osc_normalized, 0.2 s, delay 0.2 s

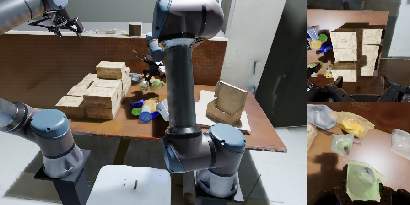R 611 0 88, 14 -3 -99, 28 -96 7, 67. L 370 366 414, 46 0 -89, -2 100 -1, 88. Camera -491 -128 643, 84 11 -53, 13 -99 0

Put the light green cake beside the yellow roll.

[0.072, -0.015, -0.107, 0.024, 0.051, 0.494, -0.53, 0.000, 0.000, 0.000, 0.000, 0.000, 0.000, -1.00]
